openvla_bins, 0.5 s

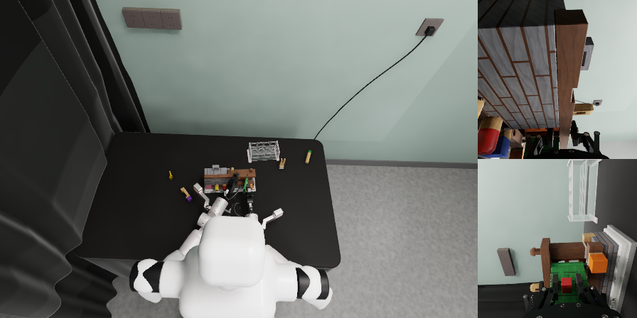R 46 141 1340, -7 -84 53, -3 54 84, 24. L -12 87 1337, 45 -75 49, 3 -53 -85, 24. Camera 1309, 3 -53 -85

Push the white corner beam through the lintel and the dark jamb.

128 138 122 128 128 128 87 123 137 122 128 128 128 87
